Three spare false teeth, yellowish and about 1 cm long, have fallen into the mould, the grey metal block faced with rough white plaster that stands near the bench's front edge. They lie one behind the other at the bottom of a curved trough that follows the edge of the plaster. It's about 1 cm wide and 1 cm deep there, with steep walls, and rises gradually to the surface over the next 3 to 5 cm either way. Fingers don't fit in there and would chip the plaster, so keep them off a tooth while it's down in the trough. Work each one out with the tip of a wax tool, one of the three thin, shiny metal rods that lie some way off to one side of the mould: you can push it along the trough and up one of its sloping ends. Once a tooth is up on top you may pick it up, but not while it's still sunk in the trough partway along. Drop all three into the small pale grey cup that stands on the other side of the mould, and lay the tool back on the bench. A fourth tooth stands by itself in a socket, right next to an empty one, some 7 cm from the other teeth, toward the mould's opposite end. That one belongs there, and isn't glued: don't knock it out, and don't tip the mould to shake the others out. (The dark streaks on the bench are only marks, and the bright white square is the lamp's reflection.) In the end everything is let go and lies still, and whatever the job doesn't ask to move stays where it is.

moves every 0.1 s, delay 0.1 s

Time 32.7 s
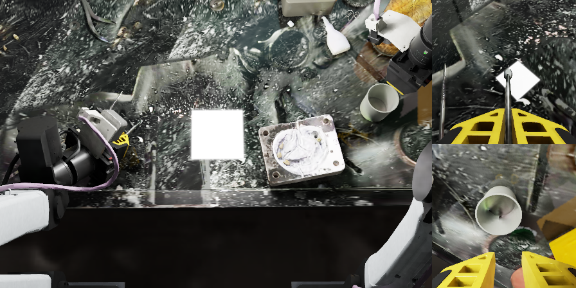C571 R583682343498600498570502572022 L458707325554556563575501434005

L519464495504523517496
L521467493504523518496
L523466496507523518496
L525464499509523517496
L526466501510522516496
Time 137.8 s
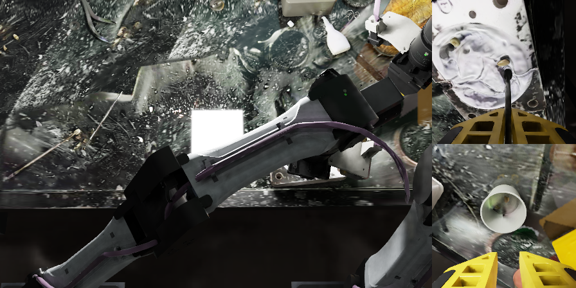C571 R582681342497600498569503572018 L537693311497600508478507403005

L501497500
L501497500
L501498500
L501498500
L500498500
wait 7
L502499500
L504499500500500498496
L505499501
L506499501500500497496
L506498502500500497496
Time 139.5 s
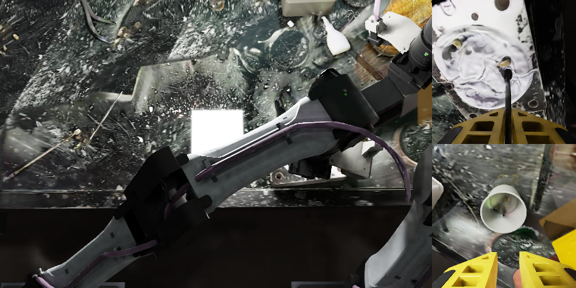C571 R582681342497600498569503572018 L537693311497600508478508403005

L507498501500500496496
L506498501500500497496
L506498500500500497496
L505498499
L504498499
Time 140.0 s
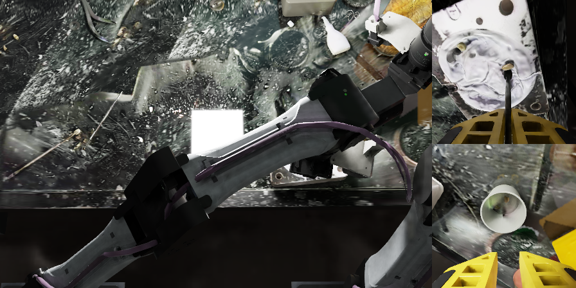C571 R582681342497600498569503572018 L538693312499600509478509403005

L504498499
L503498499
L503498499
L503498499
L503498499
L502498499
L502498500
L501498501
L500499501
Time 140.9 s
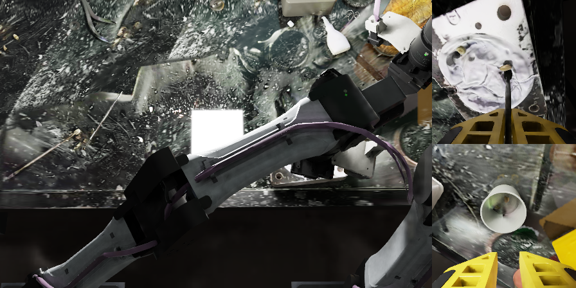C571 R582681342497600498569503572018 L539693311500600508478508403005

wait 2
L502498501
L503498500500500498496
L503499500
L501504498
L499506498
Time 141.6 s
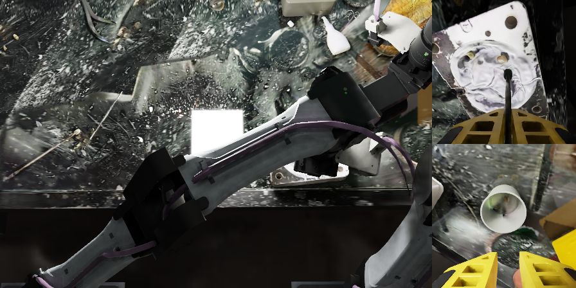C571 R582681342497600498569503572018 L540690312504599509479510403005

L498506498
L498506498
L498506498
L498506498
L498506498
L498506499
L498506499
L498506499
L498506499
L499505499
L498505499
L498505499
L499505500
L499504500
L500503500
L500503500
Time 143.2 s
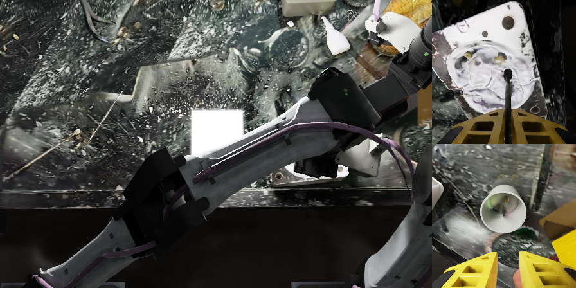C571 R582681342497600498569503572018 L540691311503600509478509403005

L500503500
L500503500
L500503500
L500503500
L500502500
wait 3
L501498501
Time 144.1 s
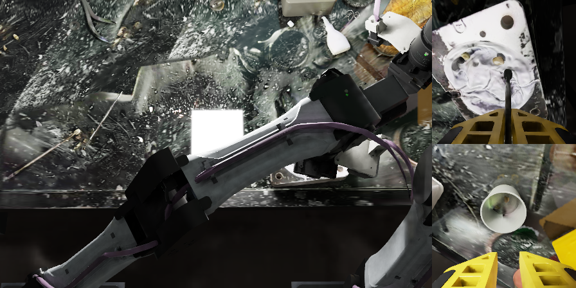C571 R582681342497600498569503572018 L540692311502600508478509403005

hold
L498498501501500501496
L495498501501500502496
L495494501
L494490501
L495486502502500502496
L495484502
L482484505503496497496
L467484507504493494496
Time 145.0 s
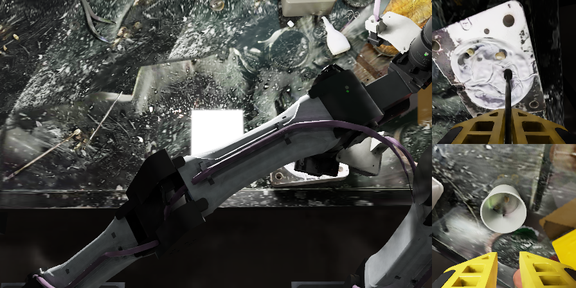C571 R582681342497600498569503572018 L540689311502600509479509403005

L464479508504492491496
L470464518508489482496
L472465520509487479496
L475473517508488480496
L475476517508487478496
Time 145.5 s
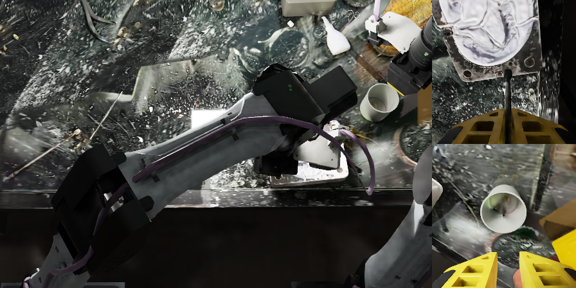C571 R582681342497600498569503572018 L522687311506599510491511401005

L475478518509486476496
L479481515508488480496
L479479518509488478496
L479480519510487476496
L481484515508489480496
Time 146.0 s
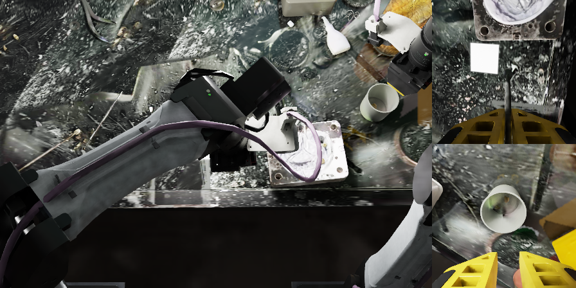C571 R582681342497600498569503572018 L510685314520596517508516402005

R490500491500498500500 L478483516509488479496
R480500483500496500500 L479483518510487477496
R481498483501496500500 L482486514508490481496
R476493483503494499500 L483483516509490482496
R474492483505494499500 L488481517510491481496
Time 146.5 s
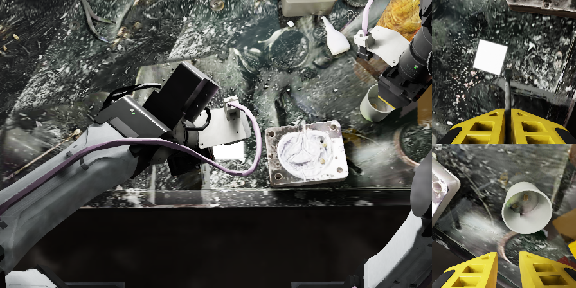C571 R577683336497600495567506574018 L495686316534590527530517406005

R468495475503492500500 L481485514509490481496
R476495483503494500500 L486484513508492484496
R477495484503494500500 L488483513509493484496
R475497482503494500500 L487484514509492483496
R468498474502492500500 L478486514509490483496
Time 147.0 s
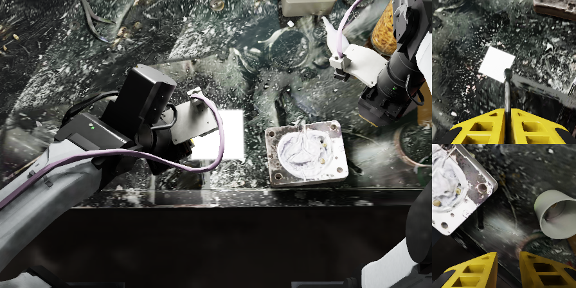C571 R567682327497600496559504581018 L487687318543583535544515411005

R474496481502494500500 L484484513509492486496
R475499482503495500500 L485482513510493485496
R475504480502495500500 L483483513511493484496
R469509473501494500500 L475485513510491483496
R476505481502495500500 L483484512510493486496
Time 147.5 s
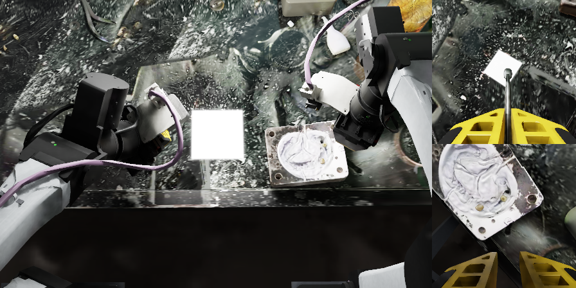C571 R558682318498600497550504586018 L478688320547577543556512418005

R484514490 L482486513511493485496
R489526495 L477489515512492483496
R491531496 L472492514511491484496
R492519500 L476499514512491484496
R495506507504501501500 L483503514514493484496
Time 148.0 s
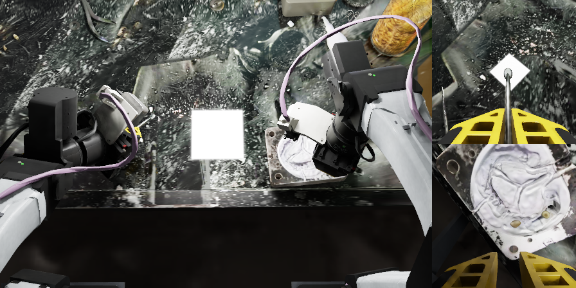C571 R550691309499600494545506589018 L465692322551567554571503430005

R497500509504501501500 L485507514514493485496
R498499505 L489502514513495488496
R498499503 L495496515514498492496
R498499503 L499492515514500495496
R498499502 L501496513512501497496
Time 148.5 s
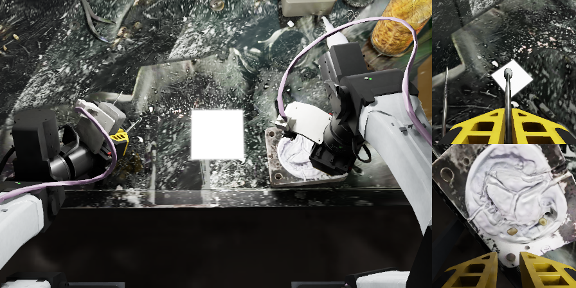C571 R550692310498600497545504589018 L459701323553559561578495437005

R499499502 L500498510510501498496
L499497508510501499496
L498495508510500499496
L498495507509500499496
L498496507509500499496
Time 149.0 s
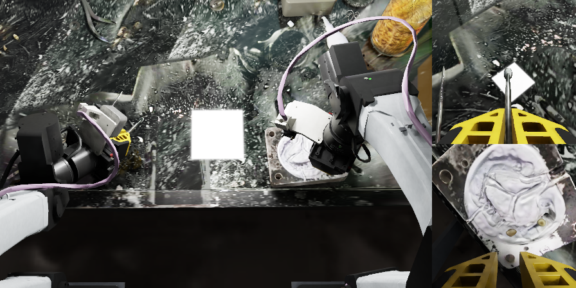C571 R549692311498600497546503589018 L460705324554556562577496437005

L498497506508500499496
L498495506508500499496
L499492506508501499496
L499489506508501499496
L499489505507501499496
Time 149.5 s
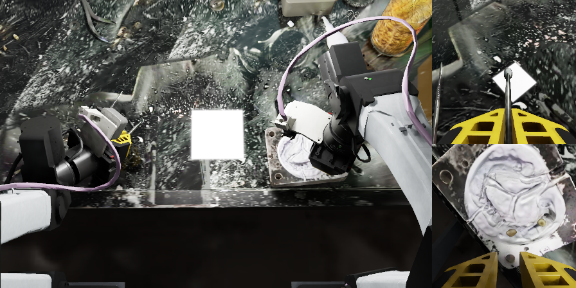C571 R549692311498600497546503589018 L459707325554555563577496437005

L499490505507500500496
L498490504506500500496
L499491504506500500496
L499493503504500500496
L500494502504501500496
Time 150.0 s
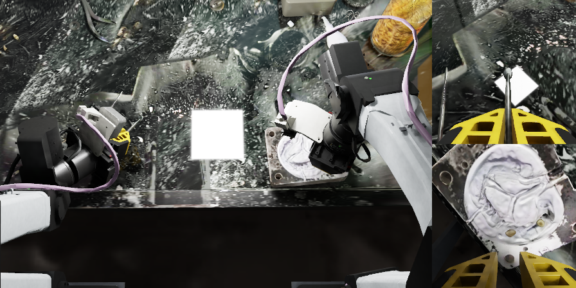C571 R549692311498600498546503589018 L459706326554553565577498437005

L500495501
L500497501
hold
hold
hold
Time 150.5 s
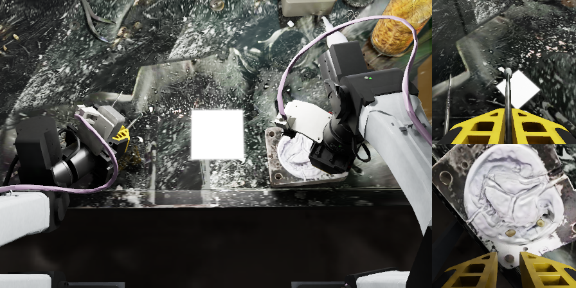C571 R549692311498600498546503589018 L459705326555551566577500436005

hold
R500506500498506501500
R500511501496511502500
R500515502495516503500
R500517502494517504500
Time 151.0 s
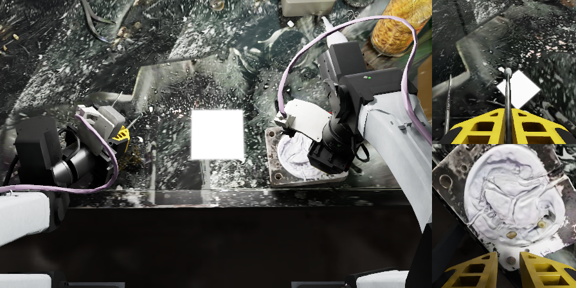C571 R549693311497600496550505587018 L459705326555551566577500436005

R501514502495515504500
R500513501497511503500
R500513500498507502500
R500514499498505501500
R501516496497504500500
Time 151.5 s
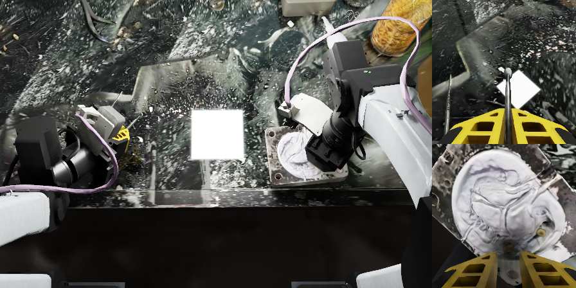C571 R549696313492600494561509579018 L459705326555551566577500436005

R501515494496503500500
R502512493496502500500
R502510493497501500500
R502509493497501500500
R502509492496501500500
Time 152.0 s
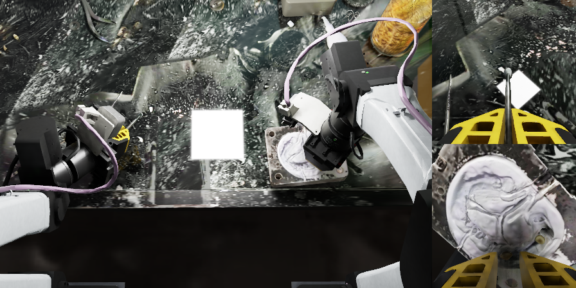C571 R548698314492600495562509578018 L459705326555551566577500436005

R502509492496501500500
R502508493497501500500
R501505495
R501502498
R500500501
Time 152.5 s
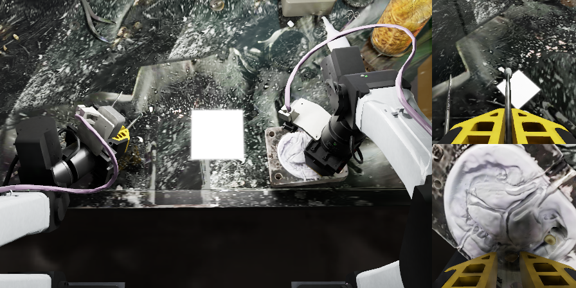C571 R549700312492599492562512577018 L459705326555551566577500436005

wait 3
R501500500
R502501500
R502502500
R502503500
R501502499
R501502499
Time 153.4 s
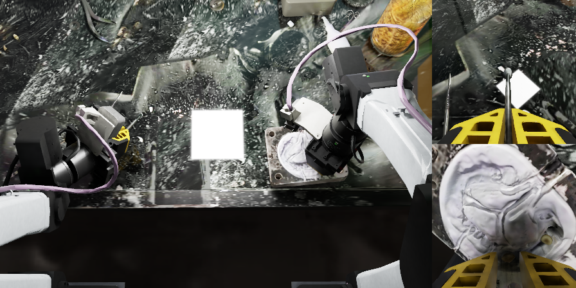C571 R549700312492599492563511577018 L459705326555551566577500436005

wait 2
R501502498
R501502498
R501502498
R502501498
R502501498
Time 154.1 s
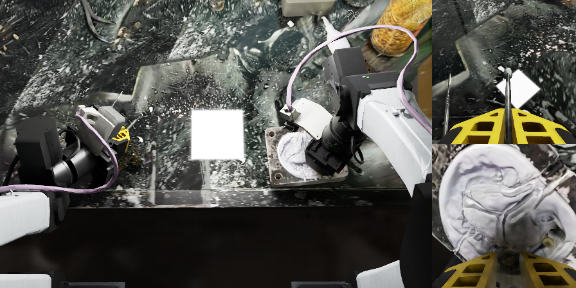C571 R549701312491599493563512577018 L459705326555551566577500436005

R502501498
R502501498
R502501498
R502501498
R502501498
R502501498
R502501498
R501500498499500499495
R501499498499500499495
R500499498499500499495
R500499497499500499495
R499499497499500500495
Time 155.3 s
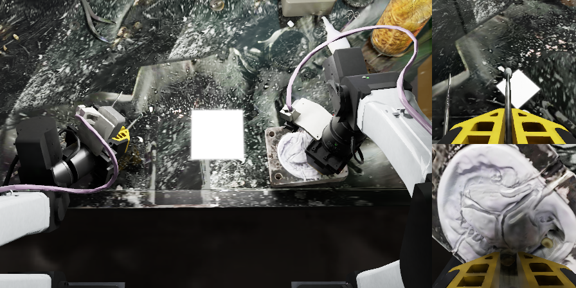C571 R549701312491599493563511577012 L459705326555551566577500436005

R499499497498500500495
R499499496498500500495
R499499496498500500495
R499499496498500500495
R499499496498500500508
R500499496
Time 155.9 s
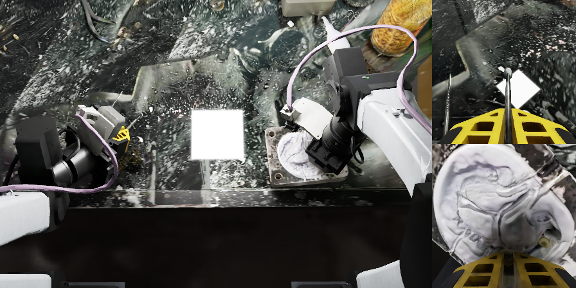C571 R550701313492599494563510577007 L459705326555551566577500436005

R500499497
R500499497
R500499497
R500499497
hold
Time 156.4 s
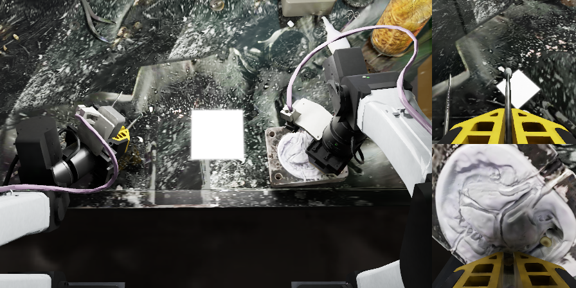C571 R550701312492599493563511577008 L459705326555551566577500436005

hold
hold
hold
hold
R500489502 L500506500
R500478502 L500512500
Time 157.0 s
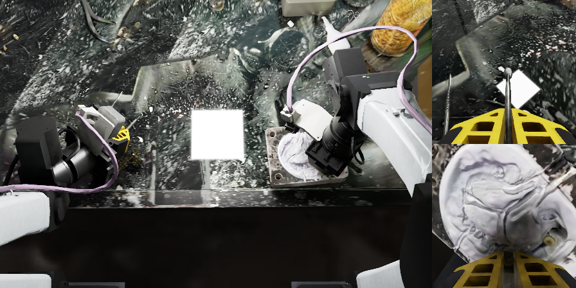C571 R550701311491599491563512577008 L459705326555551566577500436005

R507468510502501500500 L500515500
R514461523506502500500 L500514500
R514466528508501500500 L500508500503500500496
R520477534509501500500 L500507499503500500496
R524489536507500499500 L500506499503500500496
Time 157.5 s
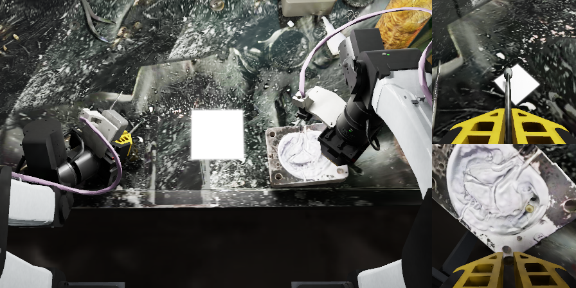C571 R553691312493599488566514574008 L459711326555553564577498436005

R526496538507500499500 L500507498
R528498544509499498500 L500505497
R529497546510499498500 L500501497
R528496546511499498500 L500500496
R529497546511499498500 L500501495
